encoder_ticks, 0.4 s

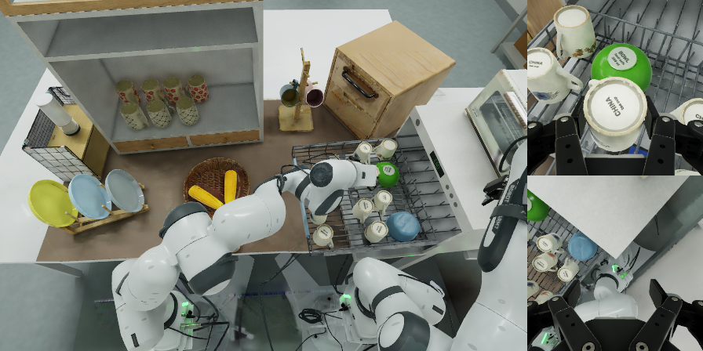R joints -34 -46 -10 -115 -9 69 4, 137 -585 431, -1 0 -100, -73 -68 1, 88. L joints -70 31 5 -90 -16 172 12, 397 -395 200, 35 -69 -64, -89 -45 0, 55. Camera -89 18 1090, 49 -2 -87, -5 -100 0
1664,1521,1929,736,1947,2830,2091,88,1248,2395,2102,1023,1867,4003,2188,55

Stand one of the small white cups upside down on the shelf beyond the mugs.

1664,1521,1929,736,1947,2830,2091,88,1299,2341,2061,961,1846,4011,2235,15
